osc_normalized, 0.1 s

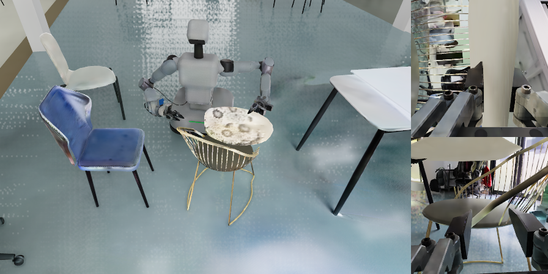R 431 -60 525, 56 82 12, 81 -57 10, 41. L 456 400 629, 89 -41 18, -16 8 98, 17. Camera 2007 307 1707, -76 -9 -64, -13 99 2

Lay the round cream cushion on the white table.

[0.011, 0.013, -0.006, -0.002, 0.054, 0.004, 0.21, 0.023, 0.067, 0.072, -0.008, 0.001, 0.089, 1.00]
